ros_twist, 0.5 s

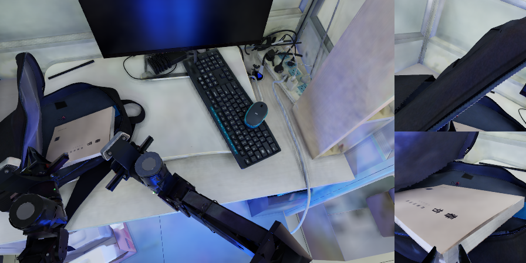R 520 164 165, 70 68 -22, 70 -71 0, 17. L 516 330 242, 94 34 -3, 32 -86 39, 0. Camera 226 -8 807, 43 -9 -90, -19 -98 1

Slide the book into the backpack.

right_twist: {linear: {x: 0.031, y: 0.029, z: -0.011}, angular: {x: 0.00, y: 0.00, z: 0.00}}
right_gripper: {position: 0.016}
left_twist: {linear: {x: 0.000, y: 0.000, z: 0.000}, angular: {x: 0.00, y: 0.00, z: 0.00}}
left_gripper: {position: 0.000}
